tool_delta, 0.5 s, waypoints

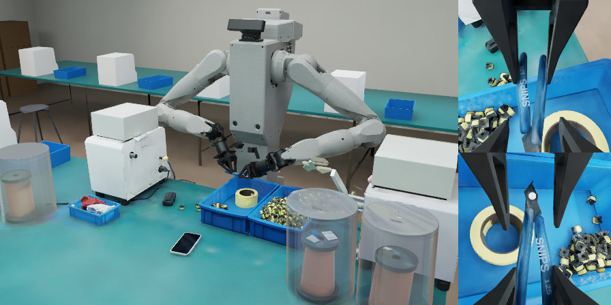R 15 760 1831, 40 73 -55, -58 -27 -77, 31. L 64 766 1797, -77 53 37, 56 27 78, 46. Camera 923, 0 34 94, 100 0 0

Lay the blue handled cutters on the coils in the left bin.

R500500500501500500469 L500499501500500501454
